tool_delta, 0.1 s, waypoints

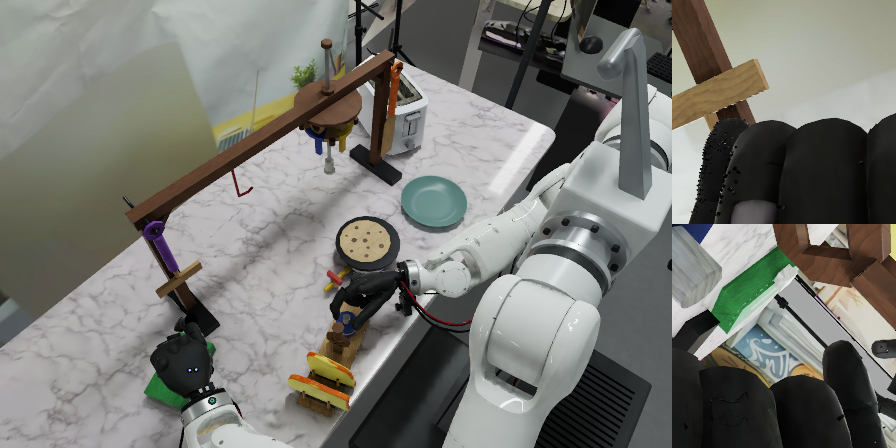R 18 938 436, -48 -2 -88, 88 -3 -48, 28, tips 17 -135 208, 30 -158 195, 12 -122 113, 25 -126 115, 25 -115 98. L -280 853 346, -11 78 62, -65 -53 55, 48, tips -25 137 196, -14 190 200, -8 130 109, -4 126 98, 9 126 85. Camera 1052, 0 81 59, 100 0 0

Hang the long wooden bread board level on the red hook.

R506498513500501499503t501499499i500500500m500500500r500500500 L500501500500500500499t500499500i500500500m500500500
